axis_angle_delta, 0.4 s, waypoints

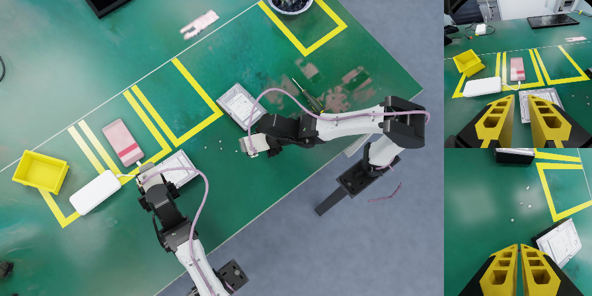R 277 -53 67, 45 38 -81, 89 -29 36, 4. L 345 273 174, 85 -9 -52, -11 -99 0, 20. Camera -20 297 1413, 24 -18 -95, -60 -80 0

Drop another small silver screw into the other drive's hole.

right position: 1.7 -1.0 2.6; rotation: 0.82 -0.22 -0.52 25.1; gripper: 0.0
left position: 0.0 0.0 0.0; rotation: -0.06 0.66 -0.75 0.7; gripper: 2.0
